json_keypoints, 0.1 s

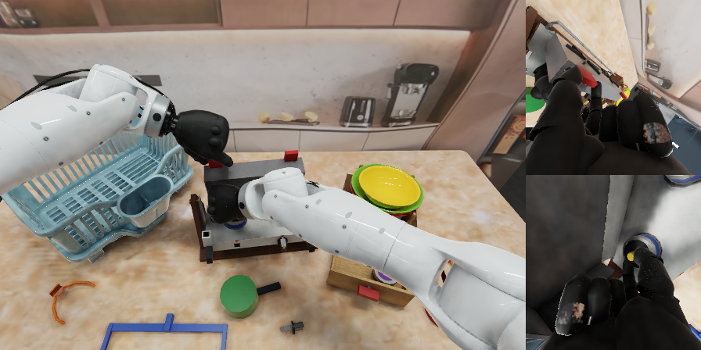R 527 75 106, 30 -11 -95, -30 -95 2, 19, tips -2 -138 182, -5 -161 182, -10 -140 106, 3 -137 95, 18 -130 87. L 558 107 265, 15 1 -99, 13 -99 0, 27, tips -5 135 182, -4 174 179, -15 141 92, 4 140 85, 17 139 82. Camera 92 -13 692, 70 2 -71, 2 -100 -1
{"right": {"points": [491.2, 88.7, 219.8, 532.6, 93.9, 105.6, 520.9, 56.6, 106.3], "thumb": [-1.7, -137.8, 182.2], "index": [-4.6, -161.3, 182.3], "middle": [-9.6, -140.3, 105.7], "ring": [3.1, -137.3, 94.9], "little": [18.3, -130.3, 87.4]}, "left": {"points": [540.7, 105.6, 383.4, 561.3, 84.0, 264.8, 555.1, 130.8, 264.6], "thumb": [-4.5, 134.6, 181.6], "index": [-3.6, 173.8, 179.1], "middle": [-14.6, 140.8, 92.0], "ring": [3.7, 140.2, 85.1], "little": [17.1, 139.1, 81.5]}}

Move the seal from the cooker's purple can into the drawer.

{"right": {"points": [492.7, 88.7, 218.8, 533.6, 92.4, 104.7, 522.9, 58.1, 105.4], "thumb": [-1.4, -138.0, 182.0], "index": [-4.5, -161.0, 182.2]}, "left": {"points": [540.7, 105.6, 383.3, 559.4, 97.6, 264.6, 556.8, 117.4, 264.5], "thumb": [-5.3, 135.2, 181.5], "index": [-3.8, 174.1, 179.2]}}
